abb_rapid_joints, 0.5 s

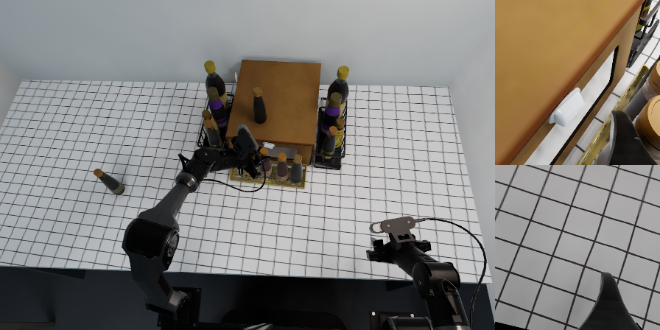R joints 7 48 -36 10 50 -12, 205 -251 178, 50 15 -85, 26 -96 -1, 50. L joints -15 106 -73 -69 39 93, 437 83 170, 45 -68 -59, -83 -55 0, 26. Camera -6 2 1029, 42 13 -90, 11 -99 -10
T_ROB_R: MoveAbsJ [7.0,47.7,-35.6,9.6,50.5,-12.3], vmax, fine, tool0;
T_ROB_R: g_MoveTo 50.0;
T_ROB_L: MoveAbsJ [-14.8,105.9,-72.6,-69.4,39.2,93.4], vmax, fine, tool0;
T_ROB_L: g_MoveTo 25.6;

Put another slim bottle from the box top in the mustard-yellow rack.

T_ROB_L: MoveAbsJ [-14.9,106.0,-72.9,-69.6,39.8,93.7], vmax, fine, tool0;
T_ROB_L: g_MoveTo 0.0;
